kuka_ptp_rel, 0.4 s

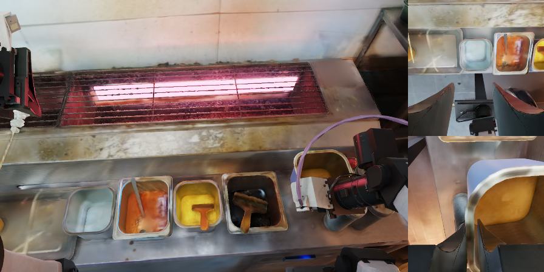R joints -5 53 35 -61 -18 -97, 166 -287 218, 21 29 -93, 97 2 23, 9. L joints 10 87 112 -88 6 9, 278 329 456, 47 -3 -88, 0 -100 3, 46. Camera -63 19 850, 56 -3 -83, -5 -100 0

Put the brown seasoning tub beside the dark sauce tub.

R: PTP_REL {A1 -0.22, A2 -0.08, A3 0.15, A4 -0.23, A5 -0.27, A6 -0.46}
R: GRIP(0.0)
L: GRIP(46.0)
